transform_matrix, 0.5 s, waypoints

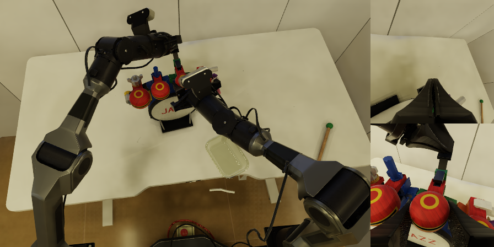R 423 -38 227, 81 42 -40, 46 -89 0, 45. L 526 -17 270, 55 -59 -59, -25 -79 56, 0. Camera -7 -15 868, 43 -3 -90, -7 -100 -1
right matrix: 0.353 0.461 0.814 0.423 0.188 -0.887 0.421 -0.038 0.917 0.004 -0.400 0.227; gripper: 0.045
left matrix: 0.796 -0.248 0.553 0.526 0.162 -0.792 -0.589 -0.017 0.584 0.558 -0.590 0.270; gripper: 0.000

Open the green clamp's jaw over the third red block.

right matrix: 0.353 0.455 0.818 0.423 0.193 -0.891 0.412 -0.038 0.915 0.012 -0.402 0.227; gripper: 0.000
left matrix: 0.810 -0.236 0.537 0.502 0.147 -0.805 -0.574 -0.017 0.568 0.544 -0.618 0.280
